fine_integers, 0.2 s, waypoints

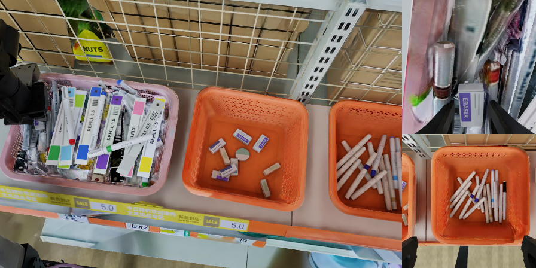R 272 -353 298, 46 1 -89, 1 -100 -1, 90. L 323 385 95, 0 0 -100, 33 -94 0, 29. Camera 53 -14 803, 37 5 -93, 13 -99 0
27216,-35254,29789,-30435,-155,-7396,8960,32336,38532,9484,-30943,-5262,25,2875

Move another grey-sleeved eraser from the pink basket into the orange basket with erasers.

27213,-35254,29794,-30435,-158,-7398,8960,32315,38527,9021,-30942,-5262,167,2807
